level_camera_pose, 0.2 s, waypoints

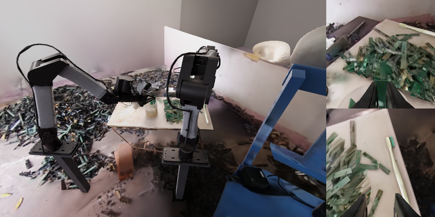R 216 422 692, 16 89 42, 94 0 -35, 28. L -59 470 688, 82 34 46, 49 1 -87, 11. Camera 599, 0 63 78, 100 0 0
R554605423516589542594500465028 L485617422582534546549501413011

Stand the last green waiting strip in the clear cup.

L485617421582533546549500413000
